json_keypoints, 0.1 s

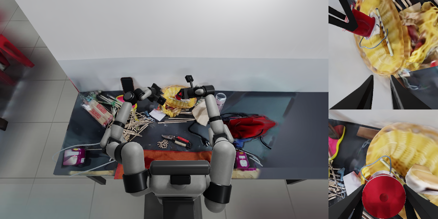R 589 -63 142, 41 57 -71, 38 -82 -44, 48. L 569 66 169, 33 -58 -74, -54 53 -65, 21. Camera -145 35 1221, 50 1 -87, -1 -100 -2
{"right": {"points": [539.6, -131.6, 227.0, 576.0, -35.2, 156.7, 601.9, -90.9, 126.9]}, "left": {"points": [528.6, 135.6, 258.3, 557.7, 77.1, 155.6, 579.9, 55.5, 182.4]}}

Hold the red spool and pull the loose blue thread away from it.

{"right": {"points": [539.6, -131.6, 227.1, 578.1, -39.8, 154.2, 599.7, -86.2, 129.4]}, "left": {"points": [530.4, 134.8, 255.6, 552.6, 73.3, 152.8, 581.1, 55.7, 178.0]}}
